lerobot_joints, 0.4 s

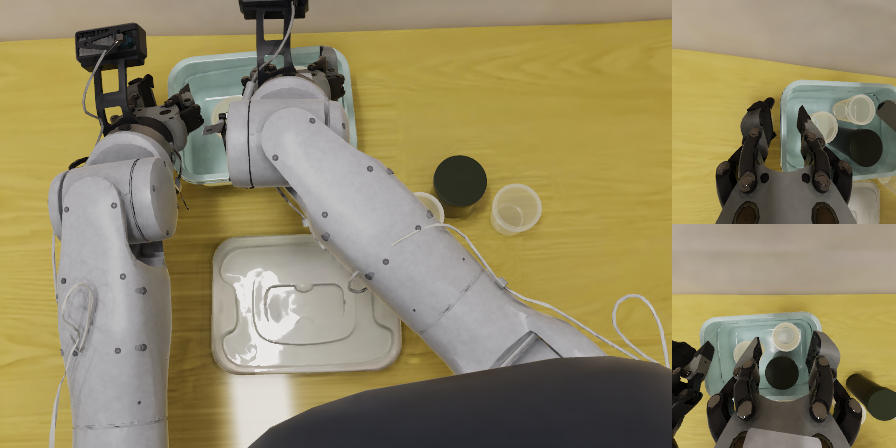R joints -42 -104 53 -56 -84 44 59, 585 24 125, 63 -6 -77, -9 -100 0, 64. L joints 64 -95 -87 -81 84 2 -51, 583 172 96, 71 -13 -70, -3 -99 15, 29. Camera 186 29 1008, 24 -3 -97, -13 -99 0
{"right_j1.pos": -41.7, "right_j2.pos": -104.4, "right_j3.pos": 53.2, "right_j4.pos": -56.2, "right_j5.pos": -84.0, "right_j6.pos": 44.5, "right_j7.pos": 59.1, "right_grip.pos": 53, "left_j1.pos": 64.1, "left_j2.pos": -95.0, "left_j3.pos": -86.9, "left_j4.pos": -80.5, "left_j5.pos": 84.0, "left_j6.pos": 2.3, "left_j7.pos": -51.3, "left_grip.pos": 24}

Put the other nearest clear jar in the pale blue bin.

{"right_j1.pos": -41.3, "right_j2.pos": -102.6, "right_j3.pos": 50.9, "right_j4.pos": -62.6, "right_j5.pos": -86.9, "right_j6.pos": 46.1, "right_j7.pos": 66.1, "right_grip.pos": 54, "left_j1.pos": 64.8, "left_j2.pos": -95.0, "left_j3.pos": -86.6, "left_j4.pos": -87.2, "left_j5.pos": 84.4, "left_j6.pos": 3.1, "left_j7.pos": -57.1, "left_grip.pos": 25}
